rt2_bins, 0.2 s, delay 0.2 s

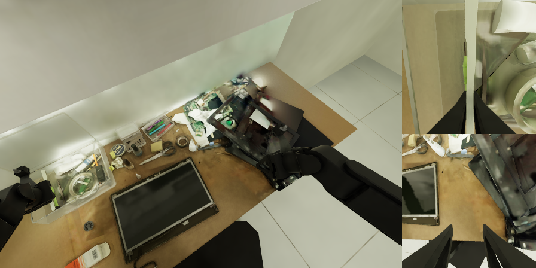R 415 -171 164, 26 45 -85, 40 -86 -33, 39. L 344 559 37, 21 16 -97, 54 -84 -2, 9. Base. Camera 217 26 694, 50 0 -86, 0 -100 0

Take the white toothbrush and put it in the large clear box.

0 128 128 128 128 128 128 152 128 126 127 127 128 128 248 128 128 128
